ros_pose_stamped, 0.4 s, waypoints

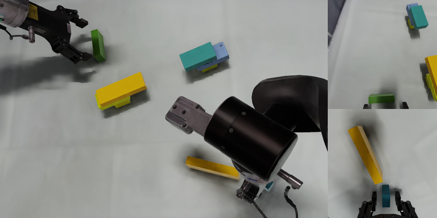R 272 -172 29, 1 -1 -100, 84 -53 1, 36. L 521 172 65, 11 -39 -91, -96 -27 0, 69. Camera 154 -199 710, 32 27 -91, 10 -96 -25
right_pose: {position: {x: 0.2721, y: -0.1722, z: 0.0287}, orientation: {x: 0.876, y: 0.482, z: 0.001, w: 0.006}}
right_gripper: {position: 0.0357}
left_pose: {position: {x: 0.5207, y: 0.1725, z: 0.0655}, orientation: {x: 0.780, y: -0.591, z: 0.165, w: 0.126}}
left_gripper: {position: 0.0692}

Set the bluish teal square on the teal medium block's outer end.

right_pose: {position: {x: 0.2715, y: -0.1727, z: 0.0247}, orientation: {x: 0.876, y: 0.483, z: -0.001, w: 0.002}}
right_gripper: {position: 0.0014}
left_pose: {position: {x: 0.5208, y: 0.1726, z: 0.0655}, orientation: {x: 0.780, y: -0.591, z: 0.165, w: 0.126}}
left_gripper: {position: 0.0703}
